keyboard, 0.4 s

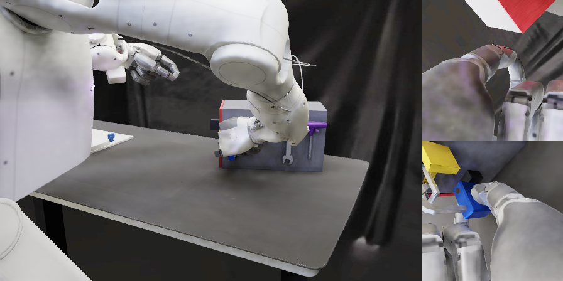R 56 337 995, 2 50 87, 99 12 -10, 12, tips -40 -90 192, -38 -108 192, -23 -77 97, -3 -80 91, 15 -86 82. L -99 155 1111, 77 61 -18, 17 7 98, 0, tips -35 95 189, -36 100 189, -20 77 100, 0 78 93, 19 82 85. Camera 397, 0 29 96, 100 0 0

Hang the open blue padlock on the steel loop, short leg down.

R> a1 f5 x12
